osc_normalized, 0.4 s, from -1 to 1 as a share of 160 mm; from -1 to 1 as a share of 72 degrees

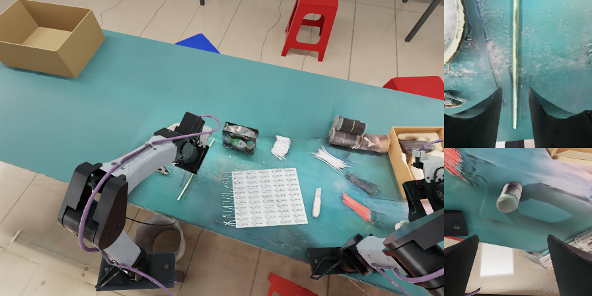R 96 -512 133, 9 -8 -99, 8 -99 8, 86. L 304 150 46, 28 -14 -95, -45 -89 0, 32. Camera -48 47 815, 49 0 -87, -3 -100 -2

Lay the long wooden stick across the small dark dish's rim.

[0.000, 0.000, 0.000, 0.000, 0.000, 0.000, -1.00, -0.009, 0.015, -0.123, 0.001, 0.002, -0.006, 0.26]
